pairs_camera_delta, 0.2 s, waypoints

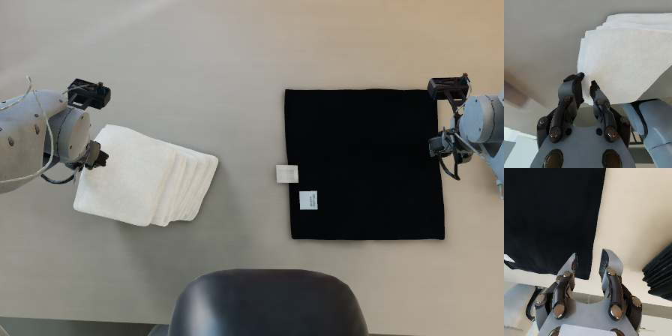R 379 -34 1243, -9 18 98, 99 -6 10, 41. L -299 -16 1167, -1 18 98, 96 28 -5, 9. Camera 1271, 0 -17 -99

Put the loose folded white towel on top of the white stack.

R: position x=-1 y=-1 z=-1 grip=-1 | L: position x=+0 y=-2 z=+2 rotation rx=+0.2 ry=+0.2 rz=+0.3 grip=-9
